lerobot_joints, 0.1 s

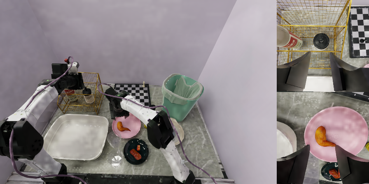R joints 47 132 124 -62 10 30, 352 54 101, 36 12 -92, 26 -96 -2, 60. L joints 2 97 91 -30 1 1, 481 320 255, 83 0 -56, 0 -100 0, 43. Camera -99 -64 803, 70 0 -71, 3 -100 2
{"right_j1.pos": 46.8, "right_j2.pos": 131.9, "right_j3.pos": 123.5, "right_j4.pos": -62.0, "right_j5.pos": 10.3, "right_j6.pos": 30.4, "right_grip.pos": 70, "left_j1.pos": 1.5, "left_j2.pos": 96.5, "left_j3.pos": 91.4, "left_j4.pos": -29.6, "left_j5.pos": 1.1, "left_j6.pos": 1.1, "left_grip.pos": 51}

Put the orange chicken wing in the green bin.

{"right_j1.pos": 47.5, "right_j2.pos": 133.3, "right_j3.pos": 123.4, "right_j4.pos": -63.5, "right_j5.pos": 10.5, "right_j6.pos": 31.7, "right_grip.pos": 69, "left_j1.pos": 1.5, "left_j2.pos": 96.4, "left_j3.pos": 91.3, "left_j4.pos": -29.6, "left_j5.pos": 1.1, "left_j6.pos": 1.1, "left_grip.pos": 51}
